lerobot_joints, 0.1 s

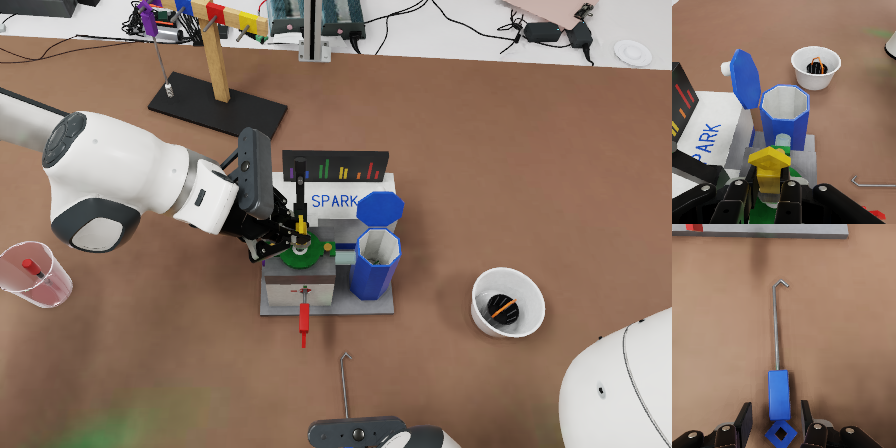R joints 48 20 39 -139 -61 137 134, 73 -69 32, 42 -3 -91, 6 -100 6, 46. L joints 25 38 -67 -137 46 186 10, 357 20 209, 8 -76 -64, -99 -11 0, 21. Camera 12 5 848, 49 -5 -87, 1 -100 7
{"right_j1.pos": 47.9, "right_j2.pos": 20.5, "right_j3.pos": 39.3, "right_j4.pos": -138.5, "right_j5.pos": -60.8, "right_j6.pos": 137.0, "right_j7.pos": 134.2, "right_grip.pos": 52, "left_j1.pos": 24.8, "left_j2.pos": 37.8, "left_j3.pos": -67.5, "left_j4.pos": -137.1, "left_j5.pos": 46.4, "left_j6.pos": 186.2, "left_j7.pos": 9.9, "left_grip.pos": 23}

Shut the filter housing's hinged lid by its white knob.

{"right_j1.pos": 38.7, "right_j2.pos": -0.3, "right_j3.pos": 46.6, "right_j4.pos": -145.0, "right_j5.pos": -34.4, "right_j6.pos": 142.0, "right_j7.pos": 108.4, "right_grip.pos": 51, "left_j1.pos": 24.8, "left_j2.pos": 37.8, "left_j3.pos": -67.5, "left_j4.pos": -137.1, "left_j5.pos": 46.4, "left_j6.pos": 186.2, "left_j7.pos": 9.9, "left_grip.pos": 0}
